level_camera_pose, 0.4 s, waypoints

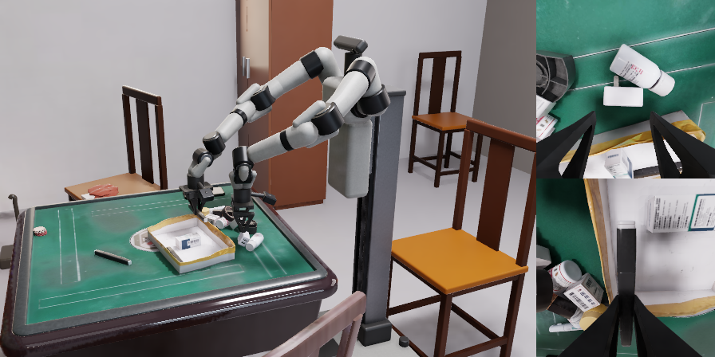R -243 757 1746, 0 100 0, -88 -1 -48, 15. L -84 769 1659, 0 100 1, 14 1 -99, 60. Camera 840, 0 34 94, 100 0 0
R439689687500600500412499452015 L479692665500600501514501401060

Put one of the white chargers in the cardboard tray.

R440689686500600500413500450000 L480692665500600500512500401061
